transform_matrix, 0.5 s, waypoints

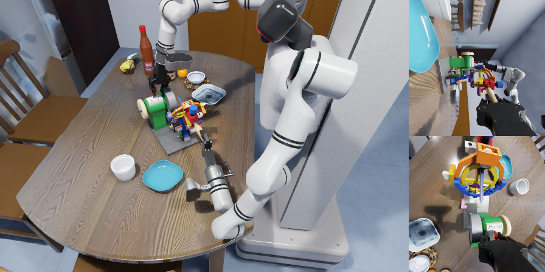R 477 -103 202, 28 1 -96, 74 64 22, 31. L 263 104 174, 38 -91 19, -11 16 98, 21. Camera 158 725 807, 11 -70 -71, -99 -15 -1
right matrix: -0.615 0.738 0.276 0.477 0.770 0.638 0.009 -0.103 -0.169 0.219 -0.961 0.202; gripper: 0.031
left matrix: 0.919 -0.115 0.378 0.263 0.393 0.157 -0.906 0.104 0.045 0.981 0.189 0.174; gripper: 0.021

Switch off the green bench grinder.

right matrix: -0.611 0.743 0.273 0.484 0.772 0.635 -0.002 -0.104 -0.175 0.209 -0.962 0.201; gripper: 0.030
left matrix: 0.919 -0.116 0.376 0.263 0.392 0.161 -0.906 0.104 0.045 0.980 0.194 0.175; gripper: 0.000
